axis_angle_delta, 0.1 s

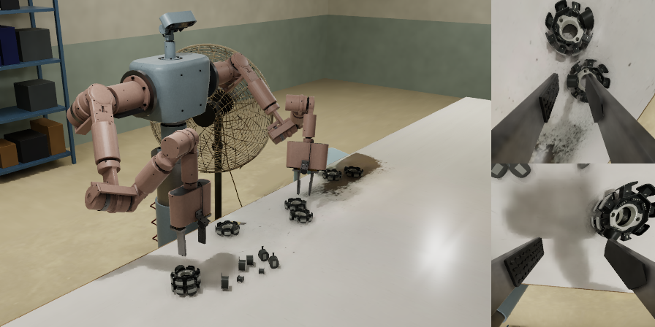R 428 -420 91, 1 -2 -100, 0 -100 2, 82. L 488 159 73, 9 -25 -96, -95 -32 0, 34. Camera 1332 -1479 851, -53 78 -34, 83 56 0

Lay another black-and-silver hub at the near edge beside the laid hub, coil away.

right position: -0.2 0.1 -0.2
left position: -0.1 0.0 -1.4; rotation: 0.79 0.45 0.42 0.3
